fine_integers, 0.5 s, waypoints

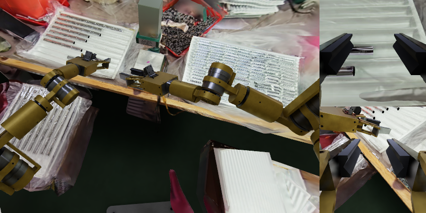R 623 15 171, 58 62 -53, 56 -77 -30, 39. L 800 145 34, 69 -29 -66, -39 -92 0, 60. Camera 151 -36 915, 40 -7 -91, -8 -100 5
62330,1466,17062,-22975,-5430,-10813,3893,80018,14469,3366,26720,-5421,11987,5962

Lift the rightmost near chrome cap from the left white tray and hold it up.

62315,1475,17056,-22973,-5434,-10815,4006,78845,11896,2954,26819,-5289,11819,6078
